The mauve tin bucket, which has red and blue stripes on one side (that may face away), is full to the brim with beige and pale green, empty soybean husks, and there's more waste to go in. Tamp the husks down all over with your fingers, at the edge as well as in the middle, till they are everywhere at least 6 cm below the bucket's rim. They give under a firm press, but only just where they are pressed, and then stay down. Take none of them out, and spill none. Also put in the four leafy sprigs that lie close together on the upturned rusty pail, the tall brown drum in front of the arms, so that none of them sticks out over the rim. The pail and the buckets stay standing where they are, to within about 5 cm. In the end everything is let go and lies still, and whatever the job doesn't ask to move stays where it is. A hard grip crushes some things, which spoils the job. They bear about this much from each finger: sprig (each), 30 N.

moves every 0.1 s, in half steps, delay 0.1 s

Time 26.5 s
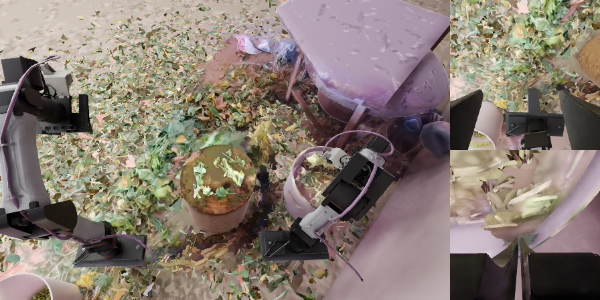C560 R628725352524595521560469574002 L391654360495586551600501507087

R447574493495466524500
R438578483492480529500
R441566484495488528500
R439590481494490530500
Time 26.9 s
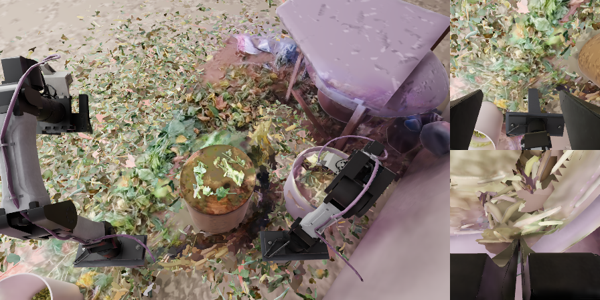C560 R627730352521596521552471580002 L391654360495586551600501507087

R437608480495492533500
R434616477493492534500
R430602475493492534500
R432590476495492533500
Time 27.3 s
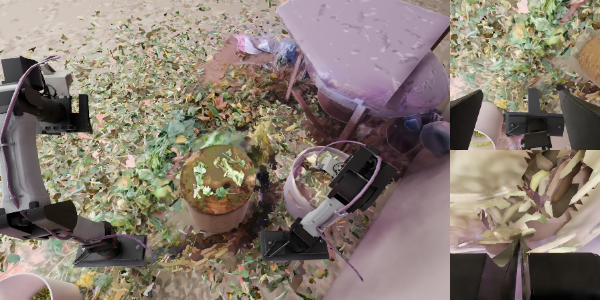C560 R628738352521595521552471581002 L391654360495586551600501507087

R432586476495492533500
R432586476495492533500
R434582477496494531500
R434576477496494531500
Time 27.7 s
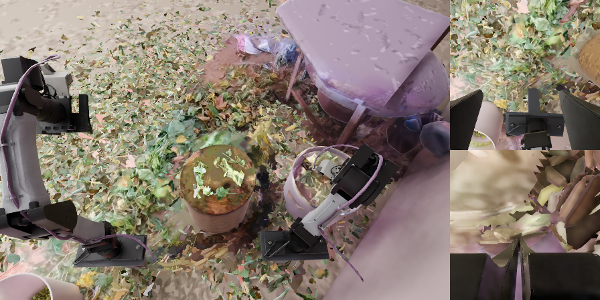C560 R628743352521595521551471581002 L391654360495586551600501507087

R434572477496494531500
R434570477496494531500
R434570477496494531500
R432570476495494533500
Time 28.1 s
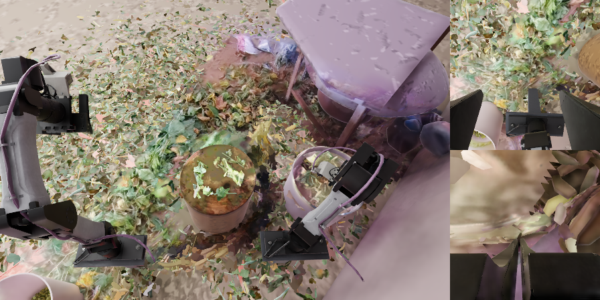C560 R628746352521595521551471581002 L391654360495586551600501507087

R432566476495494533500
R432562476495494533500
R432560476495494533500
R432560476495494533500
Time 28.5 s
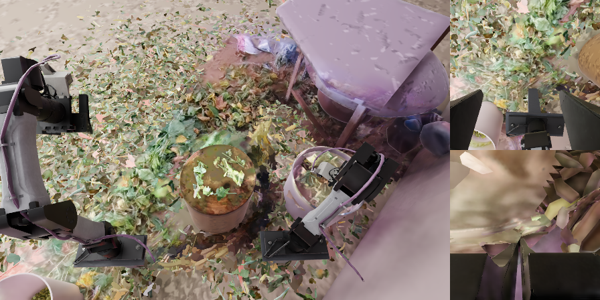C560 R628747352521595521551471581002 L391654360495586551600501507087

R432560476495494533500
R432560476495494533500
R432560476495494533500
R432560476495494533500
R457530493501492520500
R484500513505490509500
R483462510505490509500
R483422510505492509500
R489382517515502511500
R507348535527512507500
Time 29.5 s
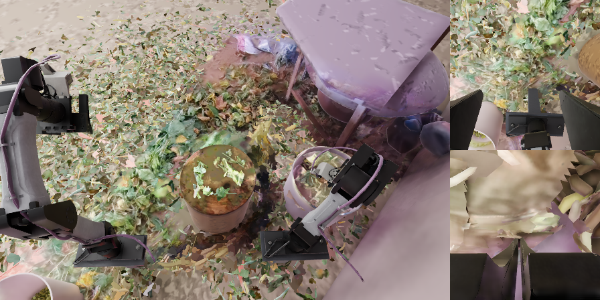C560 R624740348515598516552479582002 L391654360495586551600501507087

R507370561532516507500
R494406578529516508500
R478442584523514514500
R467450586522514515500
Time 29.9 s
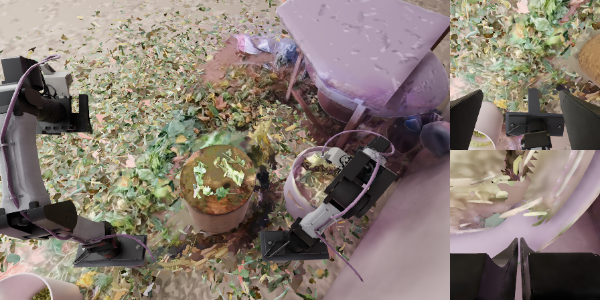C560 R626723356517596524560471574002 L391654360495586551600501507087

R468474593522520520500
R468498593522524524500
R472532568523528527500
R479548545526528526500
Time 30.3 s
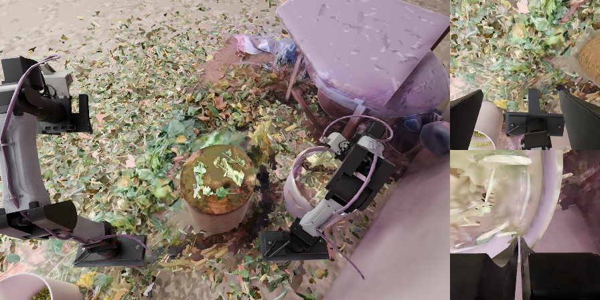C560 R624723368515594531570468564002 L391654360495586551600501507087

R467558512513520527500
R444576483497510533500
R440582473491506533500
R445568477492502529500
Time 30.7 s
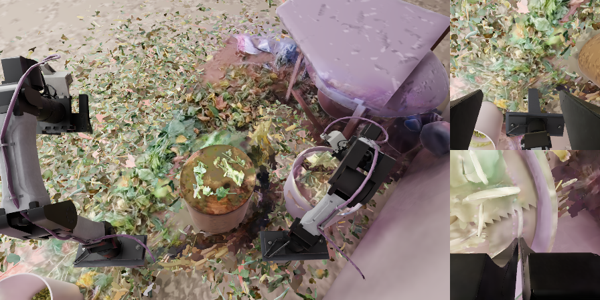C560 R624729370514593534577468555002 L391654360495586551600501507087

R441590471490500530500
R436610467489500532500
R433610464486498533500
R433606464486498533500
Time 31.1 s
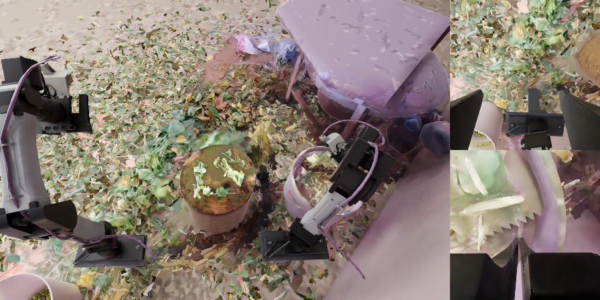C560 R624734370514593535578468554002 L391654360495586551600501507087

R435600464489498532500
R433602464487498531500
R433590464487498531500
R433584464489498532500
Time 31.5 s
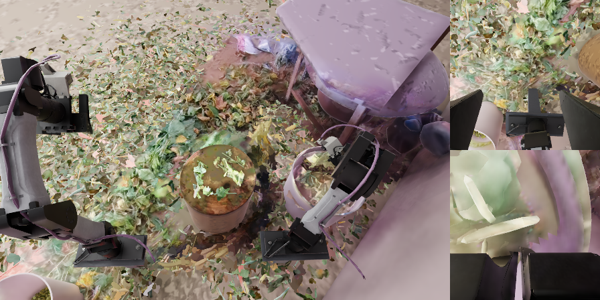C560 R624740370514593535578468554002 L391654360495586551600501507087

R433582464489498532500
R433584464489498532500
R433584464489498532500
R433584464489498532500
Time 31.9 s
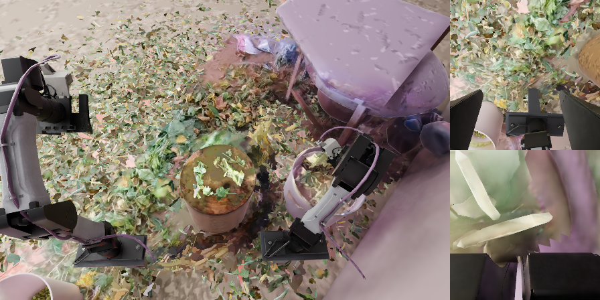C560 R624742370514593535578468554002 L391654360495586551600501507087

R433584464489498532500
R433582464489498532500
R433578464487498531500
R433576464487496531500
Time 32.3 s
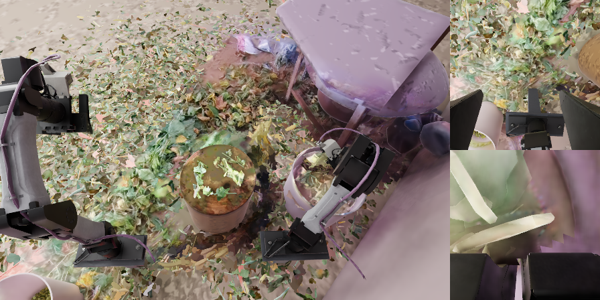C560 R624744370514593535578468553002 L391654360495586551600501507087

R433574464487496531500
R431574463487496531500
R431574463487496531500
R431574463487496531500
R431574463487496531500
R431574463487496531500
R452542485495496522500
R473510508504494512500
R475478509504494512500
R476444512504492510500
R479400515518496520500
R489358526535502525500
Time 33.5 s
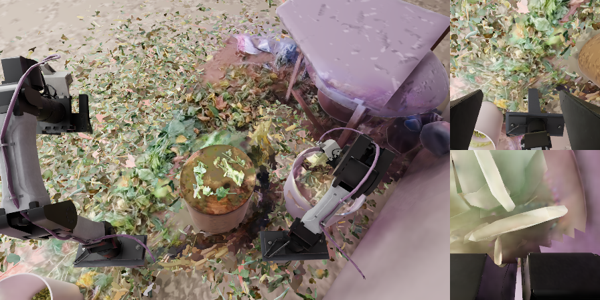C560 R621741366508595530580476555002 L391654360495586551600501507087

R479348561549506527500
R452360584554508531500
R424420585549506538500
R413464579547506543500
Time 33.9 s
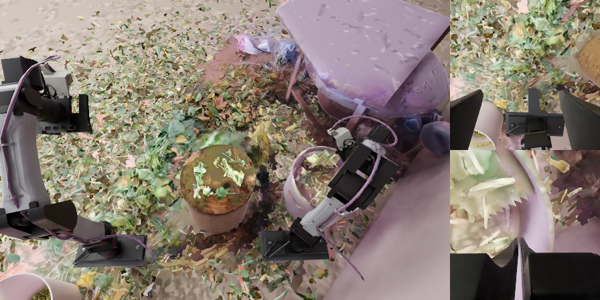C560 R619723373502588548586474543002 L391654360495586551600501507087

R431504558544506544500
R443534524540504549500
R450554496519504543500
R451570471498504536500
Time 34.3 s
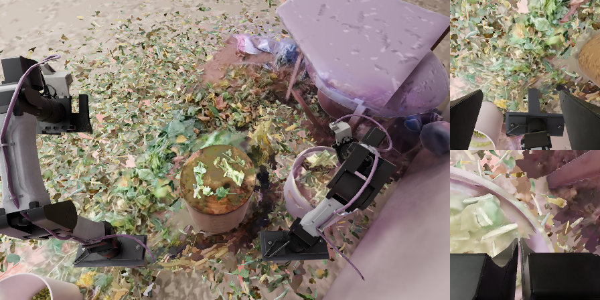C560 R615727379494576565592479533002 L391654360495586551600501507087

R450576464486502529500
R458554476490498520500
R470552483495498513500
R477556488496498509500
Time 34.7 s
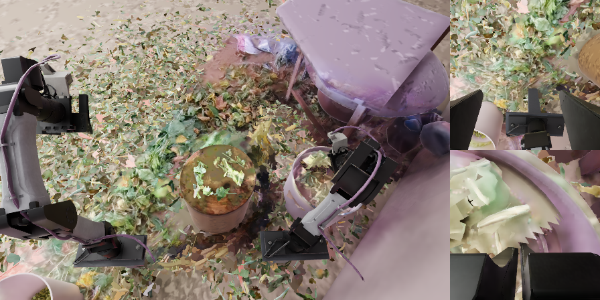C560 R610737374488580560594490532002 L391654360495586551600501507087

R476558486494498510500
R477554488496498509500
R482544497501498507500
R483540499501498507500
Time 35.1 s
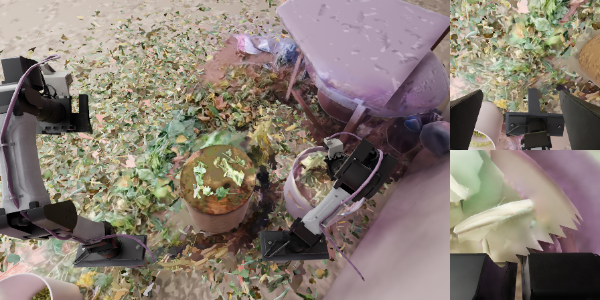C560 R610746372489581557595492531002 L391654360495586551600501507087

R478528500501496507500
R477528499501496509500
R475530498501496509500
R476534496500496511500
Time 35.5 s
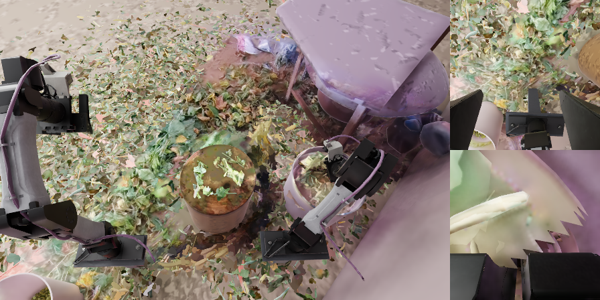C560 R611749372490580559595490530002 L391654360495586551600501507087

R472536495498496510500
R471540492495496511500
R469542491494496510500
R468544489494494510500
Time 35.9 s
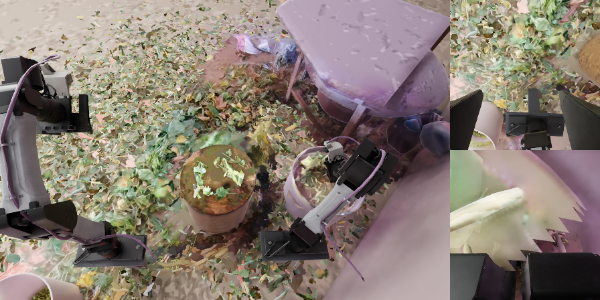C560 R612750373490579561595489529002 L391654360495586551600501507087

R466542488494494510500
R464540487492494510500
R462538487492494510500
R462538487491494511500
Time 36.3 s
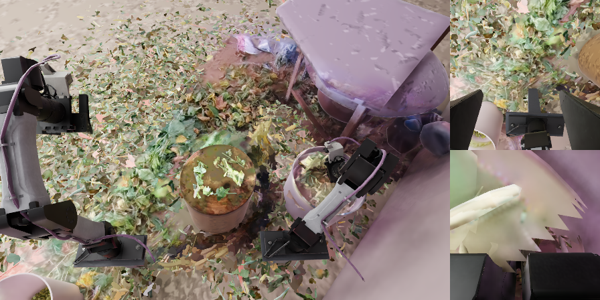C560 R612751374490578562595489529002 L391654360495586551600501507087

R462538487489494511500
R462536487489494511500
R462536487491494511500
R462536487491494511500
R472502515504490506500
R481468540516486502500
R484428545519486501500
R486386550522484500500
R488346551520494508500
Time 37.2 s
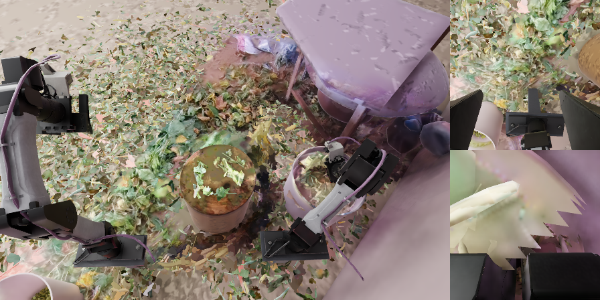C560 R611747374488578561595491530002 L391654360495586551600501507087

R496322550521506513500
R497366544520506510500
R469404537517506511500
R438436524510506517500
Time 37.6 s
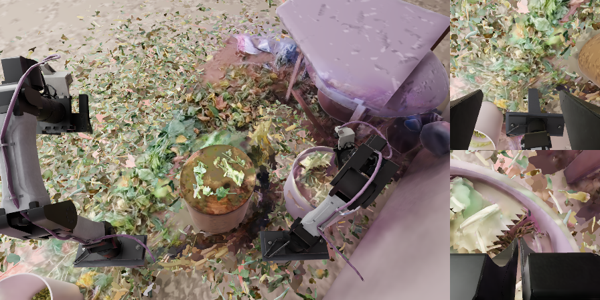C560 R613728378490575566597491524002 L391654360495586551600501507087

R417436522509506521500
R414436514507510520500
R411466506503516525500
R408492503499524530500
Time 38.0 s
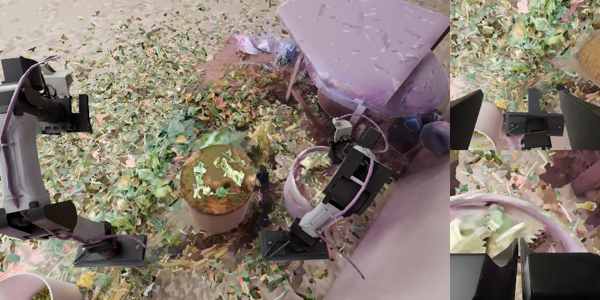C560 R602720381488572568598498519002 L391654360495586551600501507087

R434526503498528532500
R462542502497530533500
R476558484489524526500
R472576463480516522500
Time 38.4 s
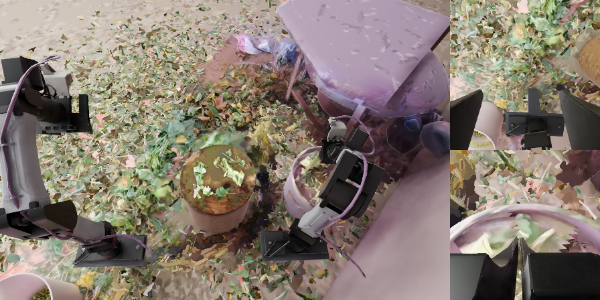C560 R595726381490572569599510504002 L391654360495586551600501507087

R474578453474510515500
R476564458478504511500
R480578459480502507500
R480596455478502506500
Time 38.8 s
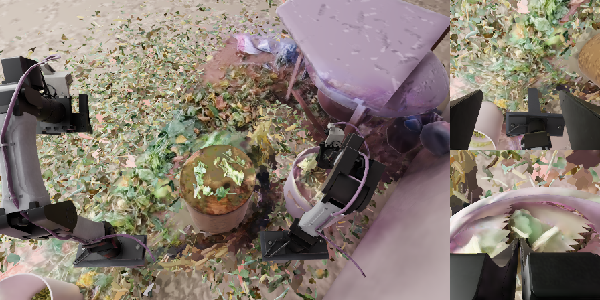C560 R594732379489573567599515500002 L391654360495586551600501507087

R479596452476502505500
R479596450476502505505
R482590454477502503505
R490574466485502500505
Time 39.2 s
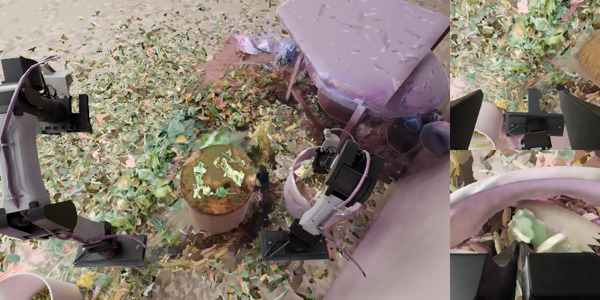C560 R592741378488575565599517499002 L391654360495586551600501507087

R489564463482500501505
R487566458480500502505
R485568457480500502500
R484572455480500502500
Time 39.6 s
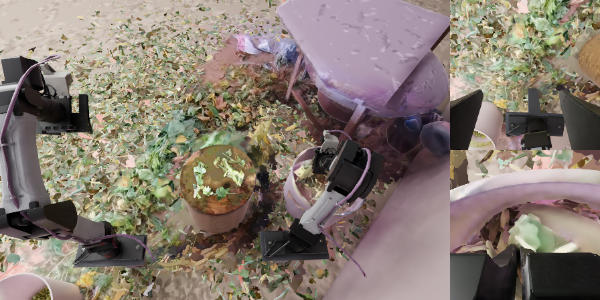C560 R593743379489574567599516499002 L391654360495586551600501507087

R482570454480500502500
R482572454477500503500
R480572453477500503500
R480572453477500503500
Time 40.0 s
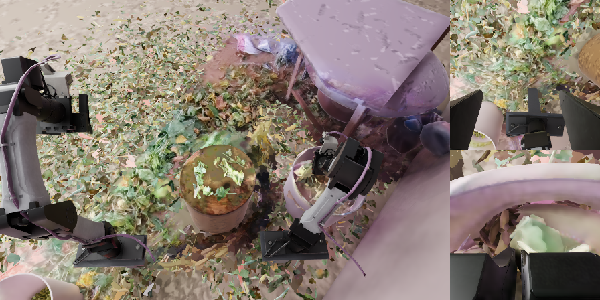C560 R594746379489573567599516499002 L391654360495586551600501507087

R481566451477500503500
R481560451477500503500
R479558450477500503500
R479558450477500503500
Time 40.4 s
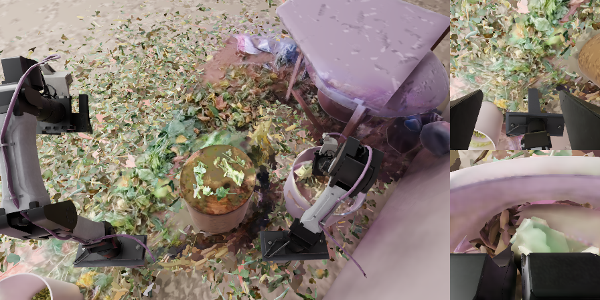C560 R594747379489573567599516499002 L391654360495586551600501507087

R479556450477500503500
R479556450477500503500
R479556450477500503500
R479556450477500503500
R485522479491496501500
R490488509504492500500
R491448511506492500500
R490408513508492501500
R494368519512492498500
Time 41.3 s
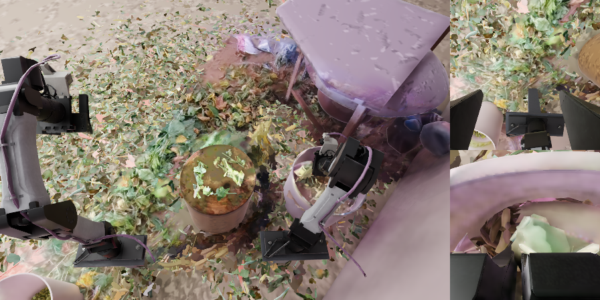C560 R593745377488576564598518497002 L391654360495586551600501507087

R503336534518492494500
R489334521515494491540
R471346501506496490540
R478364485501498487523
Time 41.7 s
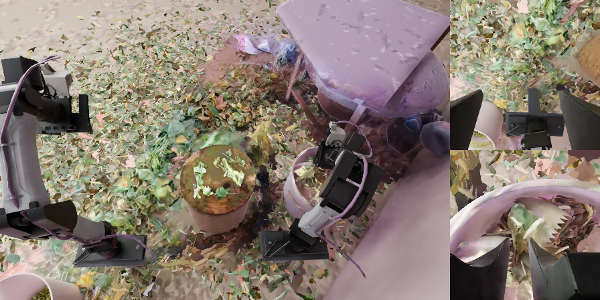C560 R591723375489577563599516498042 L391654360495586551600501507087

R499376482499502487500
R517384475498504484500
R523390466496504483500
R534394455497502481500
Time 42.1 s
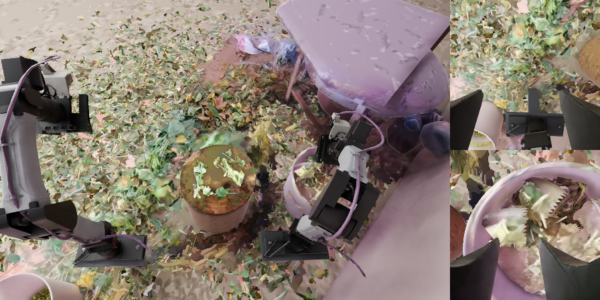C560 R590708368494583556599512493043 L391654360495586551600501507087

R543396448497502481500
R540416456501498483500
R531434472504494484500
R521450481505492487500
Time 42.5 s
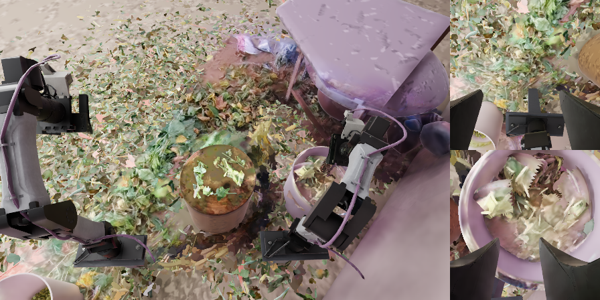C560 R597697359501586551599506488043 L391654360495586551600501507087

R514458486506492492500
R511458489506494492500
R509458493508494492500
R507460494508494492500
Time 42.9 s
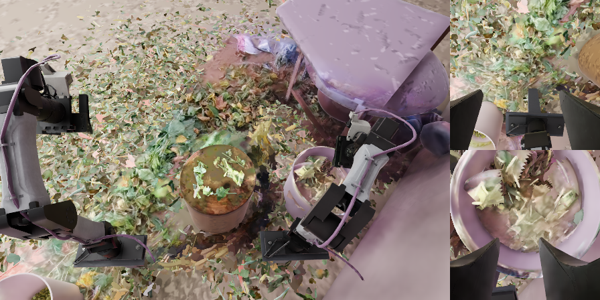C560 R599695356503587549599504487043 L391654360495586551600501507087

R507460494508494492500
R505462493507494494500
R504462495507494494500
R502466501509492493500
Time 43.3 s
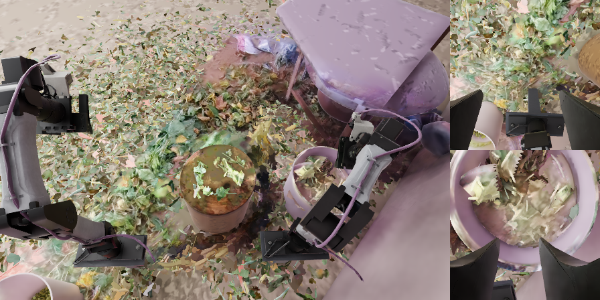C560 R601693353504588547599503487043 L391654360495586551600501507087

R500468504509492493500
R498470506509492495500
R498472506509494495500
R498472506510494498500
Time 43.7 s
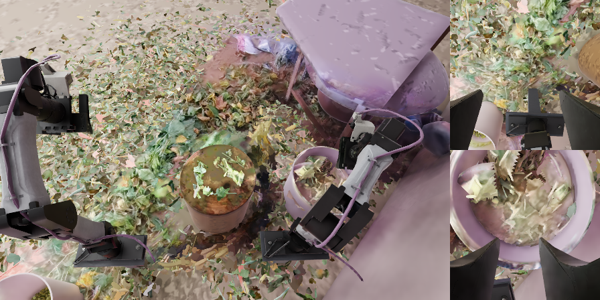C560 R601693353505588548599501487043 L391654360495586551600501507087

R495472507510494498500
R495476507510494498500
R492484508506494500500
R493494506
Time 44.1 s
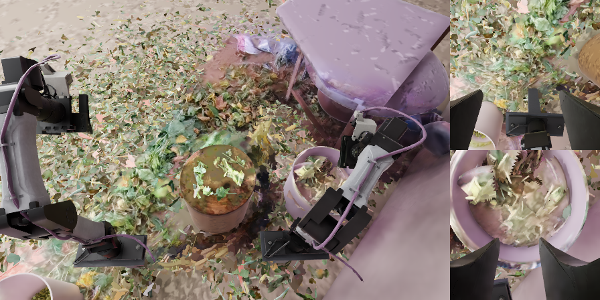C560 R601690354506586550599499489043 L391654360495586551600501507087

R494498504
R497502503
hold
hold
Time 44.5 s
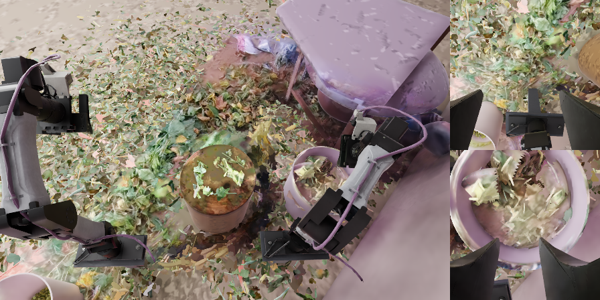C560 R601689354505586551600500490043 L391654360495586551600501507087

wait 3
R500504500499504502500
R499508502498508504500
R497510503497514507500
R497514503495522511500
R498516506495528513500
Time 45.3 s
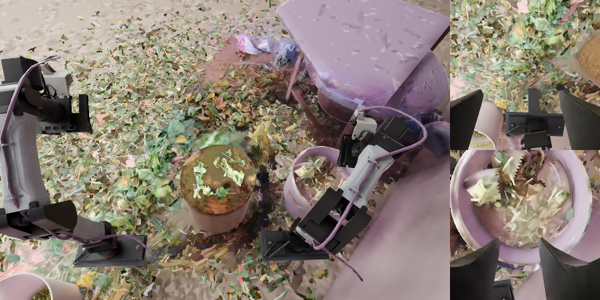C560 R600690354504586551599503486043 L391654360495586551600501507087

R497518507495532513500
R496520509494538515500
R496522509494544515500
R496526509491548516500
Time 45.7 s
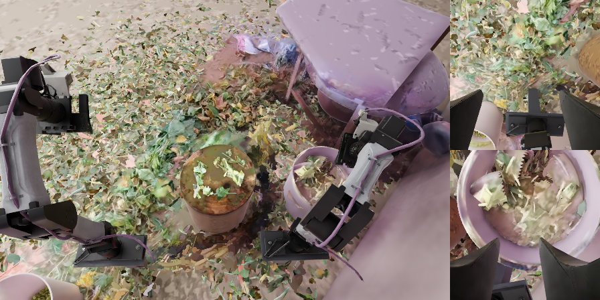C560 R599692356505587548595511472043 L391654360495586551600501507087

R496530509491552518500
R495534511490556520500
R495534513490560520500
R493536512490562520500
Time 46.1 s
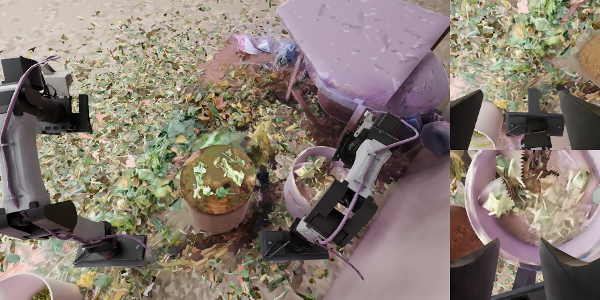C560 R597694358507589544585519450043 L391654360495586551600501507087

R494536515492566518500
R496538516492570518500
R494542515491572518500
R493548512491572518500
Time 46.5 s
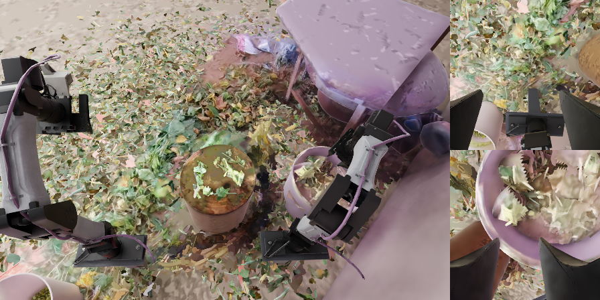C560 R596697363510591540564525427043 L391654360495586551600501507087

R494548515491574516500
R497546514491576516500
R500546515492576514500
R502548516494576510500
